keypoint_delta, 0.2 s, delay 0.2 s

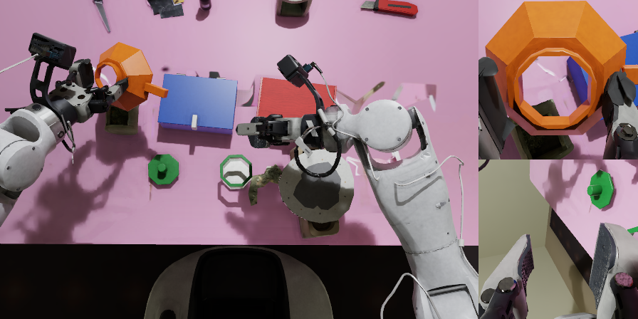R 13 741 184, -90 42 10, 43 89 13, 43. L -250 745 288, 45 53 72, 89 -21 -40, 67. Camera 925, 0 98 17, 100 0 0

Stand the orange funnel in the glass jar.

R539496509496466511483481493 L550503490487466517565453494
